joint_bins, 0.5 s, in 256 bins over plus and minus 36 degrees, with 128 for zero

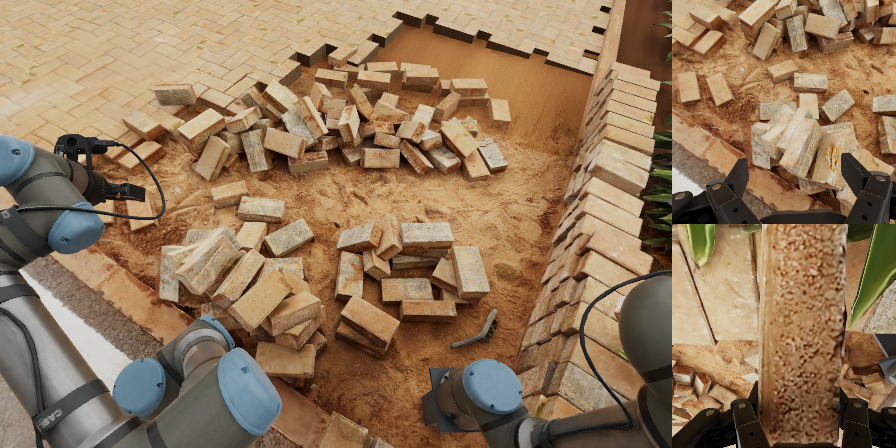R joints -160 -102 -94 -95 120 49, 161 -841 521, 33 46 -82, -82 57 -1, 62. L joints -45 -54 -111 -85 71 41, 375 455 716, 49 -1 -87, 1 -100 2, 88. Camera -140 -28 1360, 57 -2 -82, -1 -100 1

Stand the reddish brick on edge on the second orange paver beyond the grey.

146 146 102 162 109 155 66 128 128 128 128 128 128 255
